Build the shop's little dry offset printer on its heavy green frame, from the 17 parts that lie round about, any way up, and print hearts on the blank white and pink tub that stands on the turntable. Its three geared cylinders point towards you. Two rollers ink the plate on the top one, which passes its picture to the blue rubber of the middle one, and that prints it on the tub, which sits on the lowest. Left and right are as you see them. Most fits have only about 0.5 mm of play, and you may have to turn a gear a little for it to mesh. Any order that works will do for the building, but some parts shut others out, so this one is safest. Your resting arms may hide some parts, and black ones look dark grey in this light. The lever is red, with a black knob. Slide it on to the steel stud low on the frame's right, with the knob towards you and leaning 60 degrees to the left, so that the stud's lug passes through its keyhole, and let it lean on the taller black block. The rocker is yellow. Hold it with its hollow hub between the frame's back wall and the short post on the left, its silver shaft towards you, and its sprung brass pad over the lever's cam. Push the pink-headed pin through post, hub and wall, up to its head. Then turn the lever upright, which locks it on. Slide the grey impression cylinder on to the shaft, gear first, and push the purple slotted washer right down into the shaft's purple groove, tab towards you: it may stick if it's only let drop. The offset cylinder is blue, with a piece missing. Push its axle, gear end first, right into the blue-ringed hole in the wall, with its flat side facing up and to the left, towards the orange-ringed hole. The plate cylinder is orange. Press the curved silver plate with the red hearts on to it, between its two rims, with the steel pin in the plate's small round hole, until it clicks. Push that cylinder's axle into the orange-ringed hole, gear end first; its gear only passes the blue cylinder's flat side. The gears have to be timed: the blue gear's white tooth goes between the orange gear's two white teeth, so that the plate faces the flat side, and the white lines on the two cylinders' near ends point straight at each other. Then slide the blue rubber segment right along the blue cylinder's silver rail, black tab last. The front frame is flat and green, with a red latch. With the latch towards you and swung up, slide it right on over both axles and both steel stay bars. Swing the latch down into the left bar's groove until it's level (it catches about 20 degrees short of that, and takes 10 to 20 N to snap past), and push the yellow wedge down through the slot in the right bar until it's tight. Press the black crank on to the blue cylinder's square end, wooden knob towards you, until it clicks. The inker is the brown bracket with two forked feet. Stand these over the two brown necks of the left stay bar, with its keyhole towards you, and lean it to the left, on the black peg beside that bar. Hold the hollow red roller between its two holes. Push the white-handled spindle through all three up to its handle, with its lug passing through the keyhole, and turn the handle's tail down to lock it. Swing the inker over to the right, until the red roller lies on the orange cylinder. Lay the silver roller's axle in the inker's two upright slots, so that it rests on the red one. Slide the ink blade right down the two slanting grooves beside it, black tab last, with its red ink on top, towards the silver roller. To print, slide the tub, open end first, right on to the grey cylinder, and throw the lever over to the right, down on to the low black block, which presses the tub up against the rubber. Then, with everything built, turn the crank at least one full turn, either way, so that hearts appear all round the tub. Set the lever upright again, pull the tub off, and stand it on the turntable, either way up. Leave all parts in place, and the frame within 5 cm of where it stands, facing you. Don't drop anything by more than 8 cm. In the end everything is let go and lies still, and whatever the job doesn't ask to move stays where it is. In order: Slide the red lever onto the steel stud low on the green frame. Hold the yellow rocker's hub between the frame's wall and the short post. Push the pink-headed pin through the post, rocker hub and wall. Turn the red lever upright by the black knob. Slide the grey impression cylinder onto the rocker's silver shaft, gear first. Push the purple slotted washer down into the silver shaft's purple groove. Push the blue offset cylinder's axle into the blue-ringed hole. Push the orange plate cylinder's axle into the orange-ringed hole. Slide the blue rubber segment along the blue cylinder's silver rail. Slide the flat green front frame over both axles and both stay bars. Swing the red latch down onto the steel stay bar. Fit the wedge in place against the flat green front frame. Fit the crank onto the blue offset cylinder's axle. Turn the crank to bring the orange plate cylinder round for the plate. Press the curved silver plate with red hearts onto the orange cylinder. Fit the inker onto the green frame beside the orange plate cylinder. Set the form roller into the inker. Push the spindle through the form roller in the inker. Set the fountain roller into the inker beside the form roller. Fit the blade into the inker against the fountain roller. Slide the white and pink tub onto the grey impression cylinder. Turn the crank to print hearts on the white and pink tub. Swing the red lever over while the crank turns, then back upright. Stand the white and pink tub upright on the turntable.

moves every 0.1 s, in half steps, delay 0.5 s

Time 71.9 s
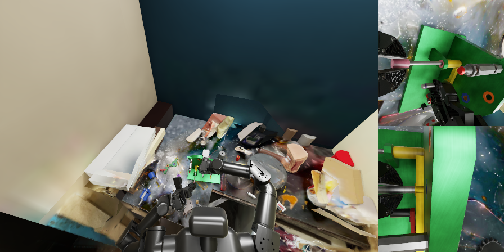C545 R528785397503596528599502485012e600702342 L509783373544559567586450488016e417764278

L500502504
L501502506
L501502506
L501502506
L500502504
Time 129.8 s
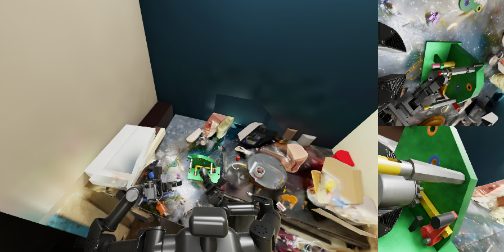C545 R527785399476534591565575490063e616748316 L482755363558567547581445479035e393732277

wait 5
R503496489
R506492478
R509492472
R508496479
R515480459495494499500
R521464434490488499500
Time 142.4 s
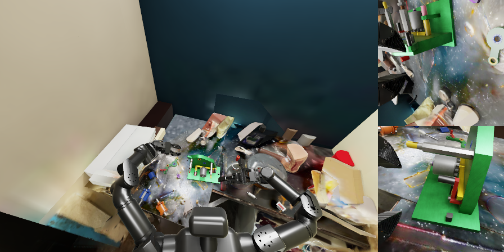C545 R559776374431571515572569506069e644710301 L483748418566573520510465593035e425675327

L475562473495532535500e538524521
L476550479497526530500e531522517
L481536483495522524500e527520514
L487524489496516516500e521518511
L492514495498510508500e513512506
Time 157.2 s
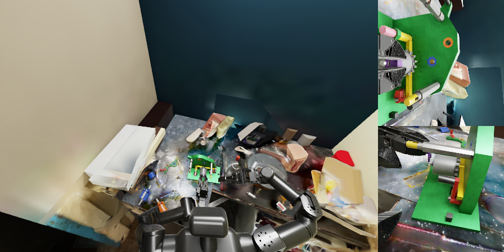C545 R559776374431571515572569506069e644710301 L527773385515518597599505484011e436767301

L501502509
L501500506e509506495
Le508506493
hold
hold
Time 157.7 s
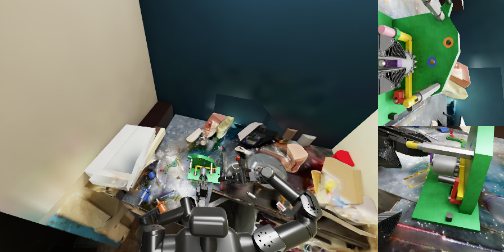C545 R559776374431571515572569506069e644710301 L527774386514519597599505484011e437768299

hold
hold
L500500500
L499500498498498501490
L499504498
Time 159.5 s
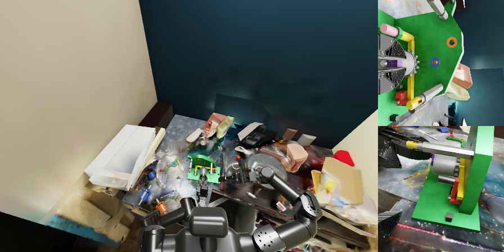C545 R559776374431571515572569506069e644710301 L527776387513519597599506485011e439770297

L497508499
L497508499
L500510500
L500510500
L497508499
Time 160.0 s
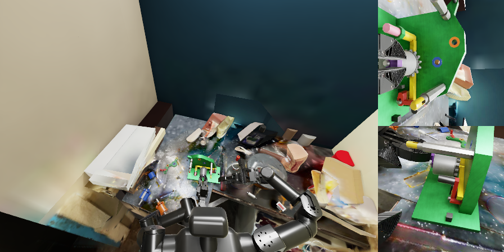C545 R559776374431571515572569506069e644710301 L527778387513519597599506485011e439770296

L499510498
L499510498
L499512498
L499512498
L499512498
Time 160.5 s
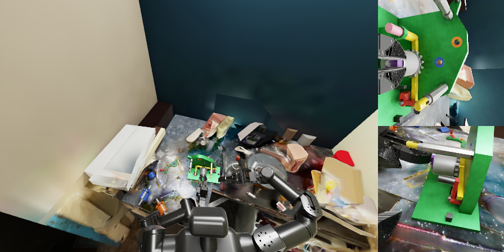C545 R559776374431571515572569506069e644710301 L527779387513519597599505485011e439770296

L499512498
L499512498
L499512498
L499512498
L499512498
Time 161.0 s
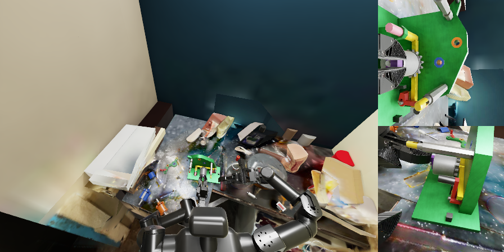C545 R559776374431571515572569506069e644710301 L527779387513518597599505486011e439770296

L499512498
L499512498499500503522
L499512498499500503522
L500510500498500501518
L498502501500500500507
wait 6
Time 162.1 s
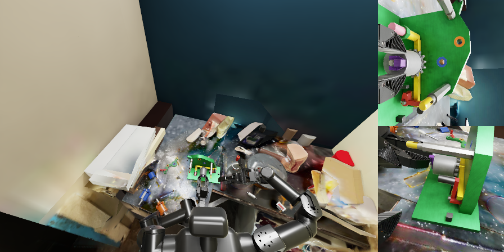C545 R559776374431571515572569506069e644710301 L527780387513519597599506485032e438770295

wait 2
L500498488
L497496476
L499496475
L485482474
L471466471
L455448476500500500540
L445436482499500498540
L463456492502500499540
L487480498502500499522e492500491
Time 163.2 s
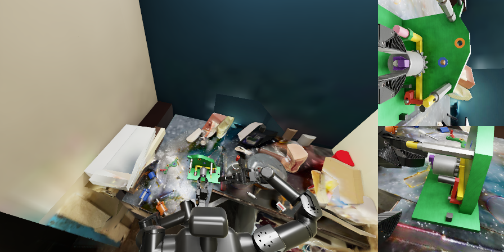C545 R559776374431571515572569506069e644710301 L526779383513519597599506485032e435769294

L500498500500500500511e505506492
L502496499
L503496498
hold
hold
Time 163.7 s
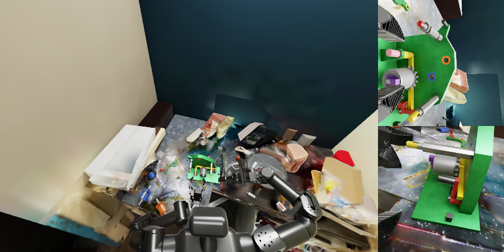C545 R559776374431571515572569506069e644710301 L516770379513519597599506485078e427766292

L502498499500500496500e501502495
L499500498497500488500e500506484
L496502498494498478500e499510468
L489504497492496467500e499514452
L482502497492496458500e498514434
L466498497494494455500e495512421
L446492500498488450500e496508411
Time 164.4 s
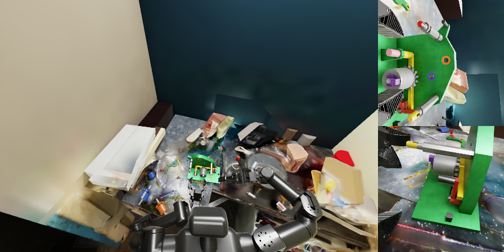C545 R559776374431571515572569506069e644710301 L517769379514519597599502485081e428768288

L425490498501484451500e494502404
L404488495506482455500e493494399
L384482490511478461500e492486397
L369478480516476465500e492478400
L363474470519476473500e492470405
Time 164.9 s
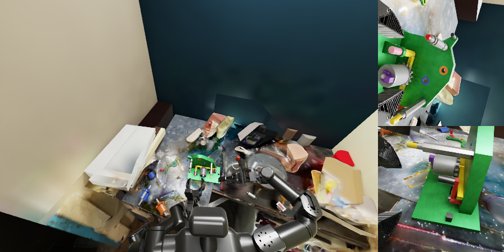C545 R559776374431571515572569506069e644710301 L511767378517517597593464490081e427770273

L365474462519476482500e492466412
L374470457520478486500e493464422
L389470455518480491500e493464434
L407472458517482497500e494468448
L433478466513488499500e496474463
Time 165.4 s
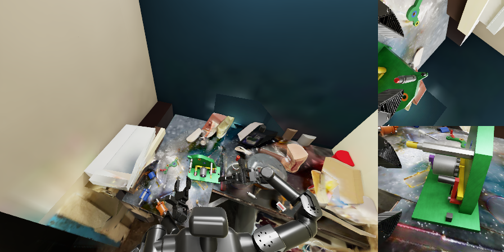C545 R559776374431571515572569506069e644710301 L482760375502499600576434498081e425767250

L461488477507494500500e497482476
L483498491e498492489
L495500499
hold
hold
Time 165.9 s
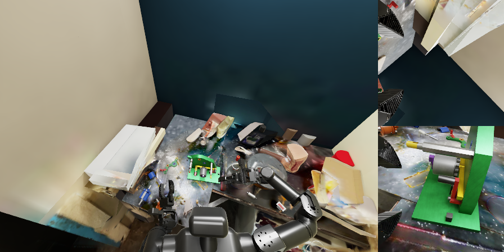C545 R559776374431571515572569506069e644710301 L456751365486482597571429497081e424760234

hold
L497500499499500503500e501498497
L492504498499500510500e497492490
L483510499499502522500e492482484
L475518497496506533500e489472474
L465528493494508541500e485460467
L457538491491508547500e483452464
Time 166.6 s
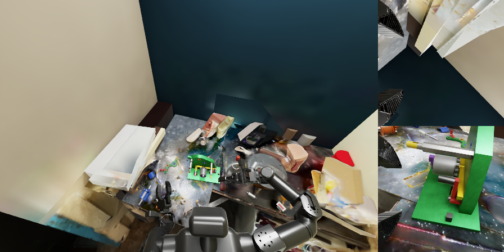C545 R559776374431571515572569506069e644710301 L454751364485482597571430498081e423757231

L452552487485512553500e480446463
L446560479482516555500e477436462
L437566472477516556500e476430463
L430572465473518556500e478426467
L426572458469520553500e478422471
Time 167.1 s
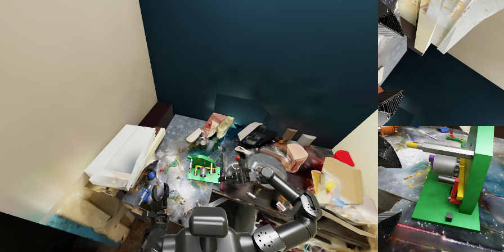C545 R559776374431571515572569506069e644710301 L448755362497482598588454494081e421749225

L418570453467520550500e479422477
L417560451467518546500e481426483
L417550451468516540500e482430490
L426540454469514535500e485438495
L434530460475512529500e489450497
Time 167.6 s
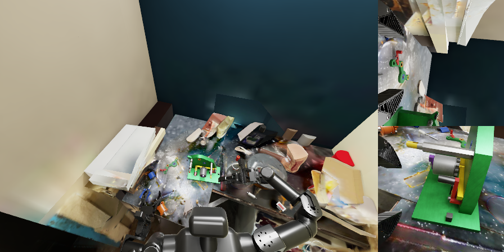C545 R559776374431571515572569506069e644710301 L434772355518507598598498482081e416733217

L449518470482508520500e493462500
L467512480488504512500e496478500
L486504492496502505500e498490501
L495502499
hold
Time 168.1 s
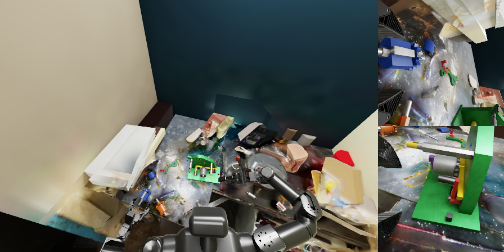C545 R559776374431571515572569506069e644710301 L416784343526539588591522464081e412718214

hold
hold
L501506509
L502510520
L504512523
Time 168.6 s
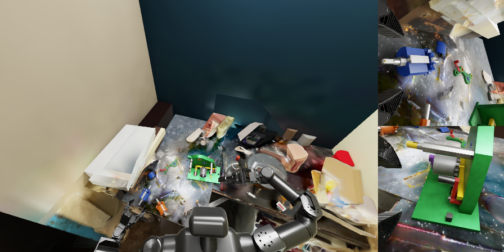C545 R559776374431571515572569506069e644710301 L412786341525545586589525461081e410714214

L503510521
L503506512
L503506512
L504508514
L505508516
L504506514
L503506512
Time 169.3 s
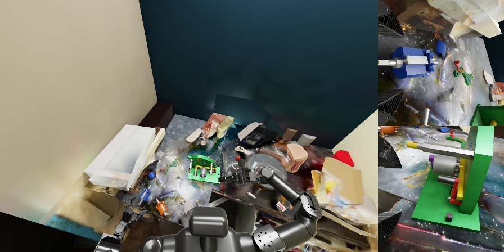C545 R559776374431571515572569506069e644710301 L413788345525545586589525461081e408716217

L502506511
L502506511
L501504509
L501504509
L500506507
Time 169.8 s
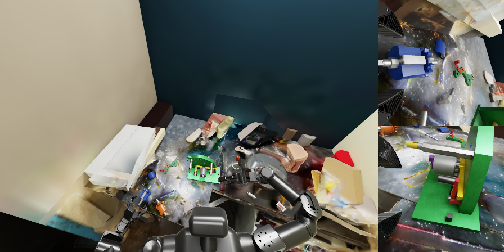C545 R559776374431571515572569506069e644710301 L414789348525545586589525461081e406718220

L502504508
L501504506
L501502506
L501504506
L501504509
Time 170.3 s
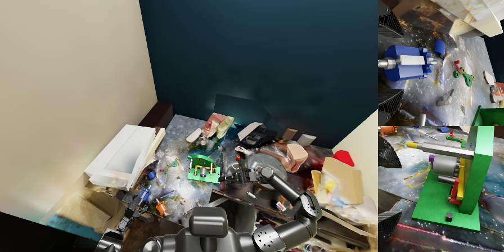C545 R559776374431571515572569506069e644710301 L414790350525545586589525461081e405719222

L500504507
L501504506
L501504506
L501504506
L500502507
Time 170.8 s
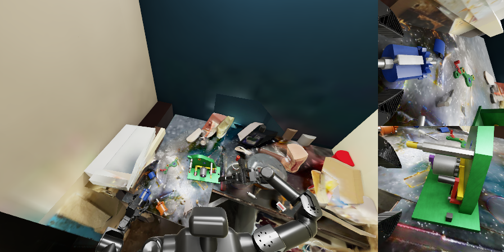C545 R559776374431571515572569506069e644710301 L415791352525545586589525461081e404720223

L500502504
hold
hold
hold
hold
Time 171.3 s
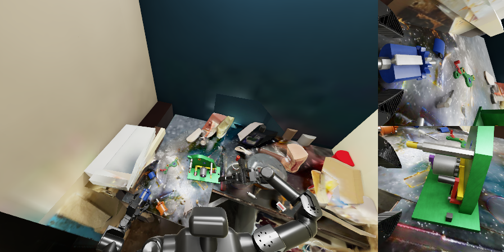C545 R559776374431571515572569506069e644710301 L415792353525545586589525461081e403720224

L500500500500500500460
L500500500500500500460
L500500500500500500460
L500500500500500500460
L500500500500500500460
L500500500500500500460
hold
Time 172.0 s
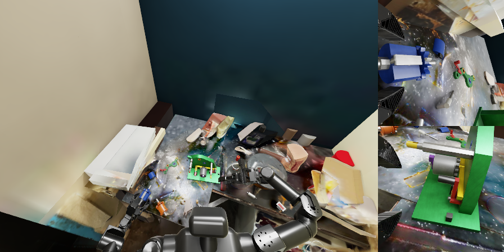C545 R559776374431571515572569506069e644710301 L415792354525545586589525461060e403720225

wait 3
L506480499
L513460495
L540438504
L563428516
L584418524
L593418526
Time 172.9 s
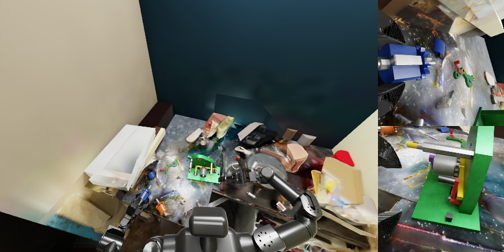C545 R559776374431571515572569506069e644710301 L415792353525546585589525461060e403720224

L598418528
L599418529
L561446520
L524474509505504501490
L501496502
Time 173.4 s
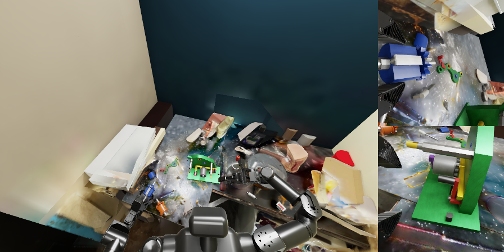C545 R559776374431571515572569506069e644710301 L430776357524546585589524462060e403716223

L501496502
L501494502
L501494502
L501494502
L501494502
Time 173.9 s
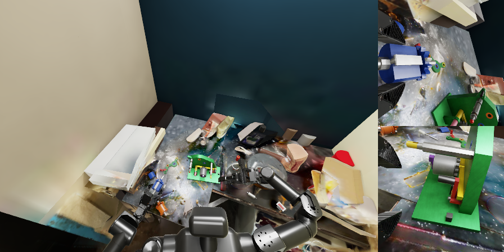C545 R559776374431571515572569506069e644710301 L442766360525545585589525461060e400716227

L501494502
L501496502
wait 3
L501498502e500502500
L508494505502498496490e501510502
L518490510506496490490e500520504
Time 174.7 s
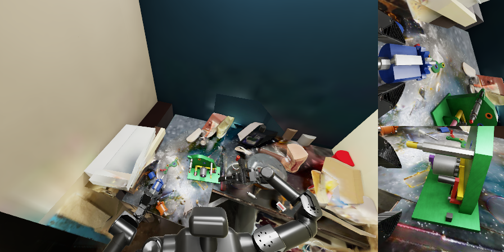C545 R559776374431571515572569506069e644710301 L442765360525545586589525461060e400717227

L529484518507498484490e501528509
L537480522508498479490e501538513
L542474528511496475490e501544518
L548470530513496471490e503550524
L554464533515496470490e501552530
L559464532511496468490e502556538
L565460531510498466490e503556545
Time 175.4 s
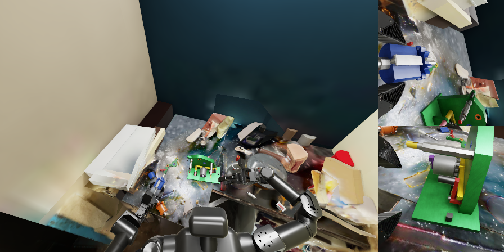C545 R559776374431571515572569506069e644710301 L447762364527538589592518465060e400722229

L570454531512500465490e504556549
L572456527510502466490e505552555
L573460524506502466490e505548560
L573460521504504467490e504544565
L574462519503506470490e505538567
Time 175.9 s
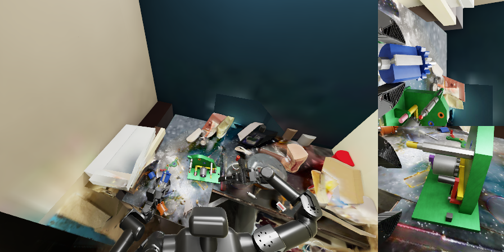C545 R559776374431571515572569506069e644710301 L460753372530520593595496470060e401735237

L572466515501506471490e504532570
L572472511499506475490e504524570
L570480505497506479490e503518568
L567484502494508482490e503512563
L560490499494508485490e503506559
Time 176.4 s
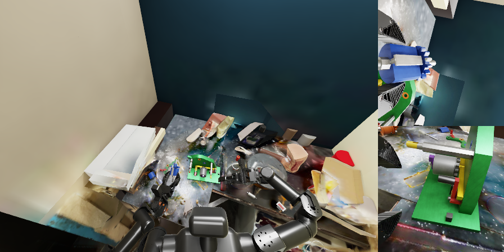C545 R559776374431571515572569506069e644710301 L478742378534505594590469469060e402746251

L551494500494506490490e502502555
L547500497493506492490e502500550
L540502497494506494490e501496544
L533504497495504496490e500494535
L524506497496504498490e500494528
